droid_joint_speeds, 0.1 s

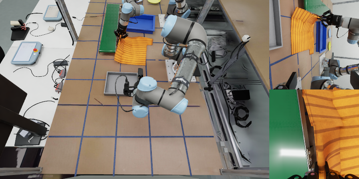R joints 124 -57 82 -125 -99 131, 564 106 125, 20 -2 -98, -97 12 -20, 12. L joints -27 -121 -67 -149 66 80, 407 640 311, -1 -94 -34, 0 -34 94, 88. Camera 469 1155 1027, -4 -49 -87, -100 1 4

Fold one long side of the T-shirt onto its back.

[-0.01, 0.02, -0.01, -0.01, 0.00, -0.01, 0.99, 0.00, 0.00, 0.00, 0.00, 0.00, 0.00, 0.00]
